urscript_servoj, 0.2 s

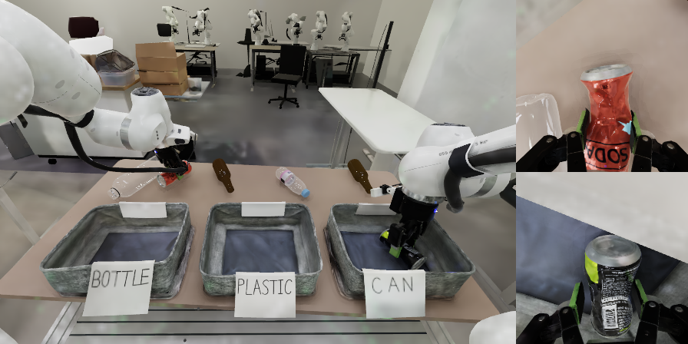R joints 6 -24 -6 -162 -2 126 -22, 296 -403 34, -20 2 -98, 44 -89 -11, 60. L joints -20 14 11 -123 0 151 27, 621 306 40, 25 -1 -97, -56 -82 -13, 48. Camera -101 14 560, 82 -3 -57, -1 -100 3
servoj([0.1116, -0.4271, -0.1110, -2.8215, -0.0274, 2.1966, -0.3919]) # right
rq_move(82) # right
servoj([-0.3534, 0.2450, 0.1887, -2.1409, 0.0007, 2.6342, 0.4756]) # left
rq_move(116) # left

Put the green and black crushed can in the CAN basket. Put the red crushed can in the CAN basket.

servoj([0.1111, -0.4384, -0.1103, -2.8149, -0.0277, 2.1778, -0.3900]) # right
rq_move(79) # right
servoj([-0.4080, 0.1342, 0.1850, -2.1440, 0.0572, 2.5176, 0.3463]) # left
rq_move(230) # left
